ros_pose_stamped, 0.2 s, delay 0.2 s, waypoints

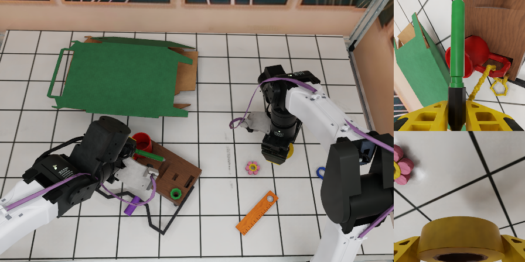R 340 -269 68, -11 -20 -97, 88 -48 0, 62. L 300 113 161, 60 -22 -77, -64 45 -62, 14. Camera 1 -4 859, 44 -5 -90, -3 -100 5
right_pose: {position: {x: 0.3403, y: -0.2692, z: 0.0676}, orientation: {x: 0.854, y: 0.507, z: -0.100, w: 0.059}}
right_gripper: {position: 0.0617}
left_pose: {position: {x: 0.3000, y: 0.1134, z: 0.1606}, orientation: {x: -0.457, y: 0.823, z: -0.255, w: 0.222}}
left_gripper: {position: 0.0138}

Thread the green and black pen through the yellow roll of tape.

right_pose: {position: {x: 0.3316, y: -0.2174, z: 0.0891}, orientation: {x: 0.861, y: 0.508, z: 0.019, w: -0.002}}
right_gripper: {position: 0.0498}
left_pose: {position: {x: 0.3008, y: 0.1143, z: 0.1607}, orientation: {x: -0.458, y: 0.822, z: -0.254, w: 0.223}}
left_gripper: {position: 0.0000}
